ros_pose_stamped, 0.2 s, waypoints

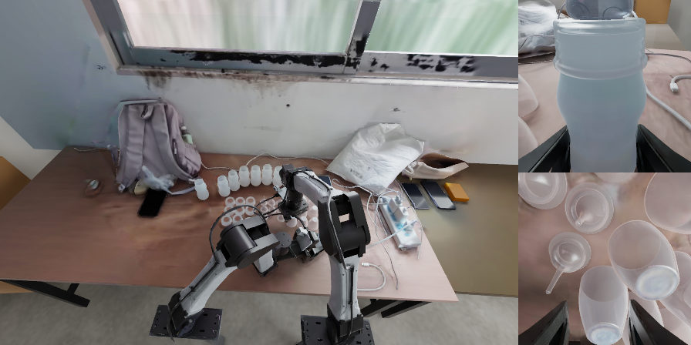R 367 -103 42, -2 -1 -100, 52 -85 0, 48. L 273 -211 35, 34 -94 -8, -94 -34 0, 49. Camera -87 -3 799, 67 4 -74, 6 -100 0
right_pose: {position: {x: 0.3672, y: -0.1032, z: 0.0423}, orientation: {x: 0.962, y: 0.271, z: -0.013, w: 0.001}}
right_gripper: {position: 0.0476}
left_pose: {position: {x: 0.2731, y: -0.2107, z: 0.0353}, orientation: {x: 0.602, y: -0.421, z: 0.556, w: 0.388}}
left_gripper: {position: 0.0490}

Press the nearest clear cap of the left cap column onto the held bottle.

right_pose: {position: {x: 0.3686, y: -0.1057, z: 0.0387}, orientation: {x: 0.963, y: 0.268, z: -0.013, w: -0.001}}
right_gripper: {position: 0.0472}
left_gripper: {position: 0.0071}
